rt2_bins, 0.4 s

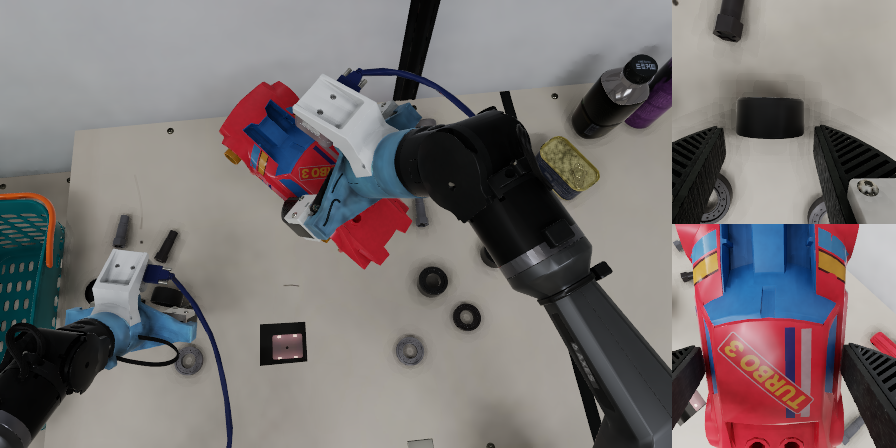R 408 -52 228, 39 44 -81, 73 -68 -1, 95. L 309 207 29, 35 -9 -93, -24 -97 0, 59. Camera 169 -44 723, 33 -3 -94, -11 -99 -1

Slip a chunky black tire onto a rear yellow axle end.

0 128 128 128 128 128 128 112 126 129 124 106 51 132 96
